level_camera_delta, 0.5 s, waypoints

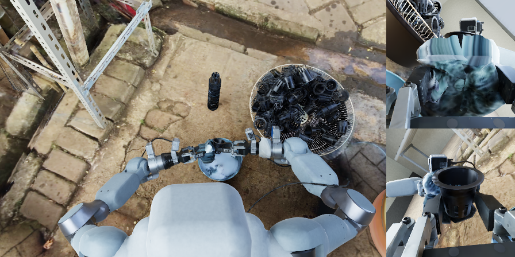R 83 1277 416, -99 14 7, 16 75 64, 39. L 40 1283 411, 96 -10 25, 7 -80 -59, 64. Camera 1545, -1 93 36, 100 2 0

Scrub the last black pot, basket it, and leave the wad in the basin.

R496498500498498500461 L500506486502499498489
